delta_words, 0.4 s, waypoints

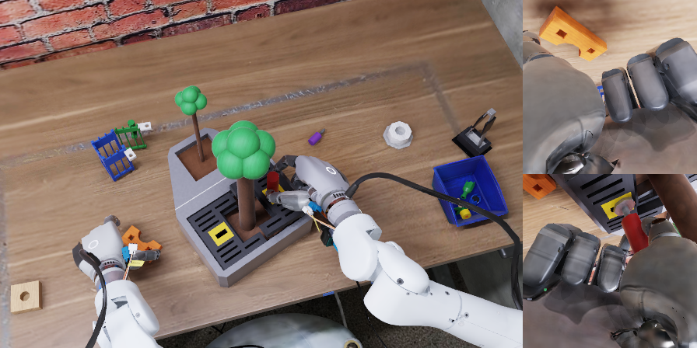R 20 967 469, -61 78 11, -33 -12 -94, 18, tips -54 -152 228, -54 -181 230, -26 -148 133, -5 -150 127, 11 -158 120. L -256 1071 388, 10 98 15, -82 0 57, 92, tips -87 117 216, -89 225 214, -34 149 119, -15 153 120, 4 157 115. Camera 1112, 0 89 46, 100 0 0

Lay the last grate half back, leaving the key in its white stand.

R left 1 down 28 near 1 ccw 1 close 18t500501500i500501500 L right 0 open 2t500501500i500499500m500500500
